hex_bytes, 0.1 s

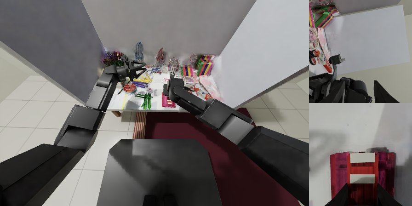R 104 481 358, -1 94 35, 100 3 -4, 31. L -55 300 398, 95 -6 30, -1 -98 -17, 35. Base. Camera 528, 0 86 51, 100 0 0

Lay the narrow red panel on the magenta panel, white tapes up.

80782182F7E480080EBD68037FA7F9800800800A7A800800800
